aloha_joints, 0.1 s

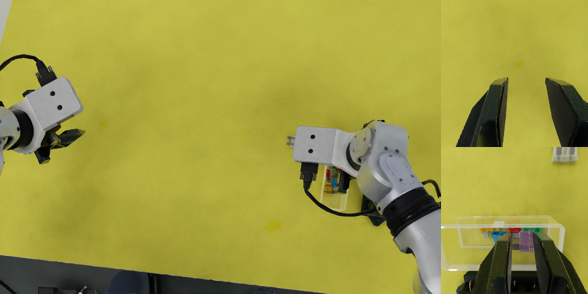R joints -78 -66 78 7 23 33 63, 298 -186 25, 0 18 -98, 100 -10 -2, 17. L joints -59 79 -42 1 -41 43 -54, 320 199 94, 33 -44 -83, -84 -54 -4, 31. Camera 106 -26 992, 21 2 -98, 8 -100 0
[-1.025, 1.385, -0.729, 0.019, -0.719, 0.749, -0.944, 0.38, -1.363, -1.155, 1.357, 0.128, 0.398, 0.569, 1.106, 0.21]

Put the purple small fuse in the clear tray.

[-1.025, 1.385, -0.729, 0.019, -0.719, 0.749, -0.944, 0.39, -1.369, -1.162, 1.354, 0.112, 0.401, 0.584, 1.104, 0.00]
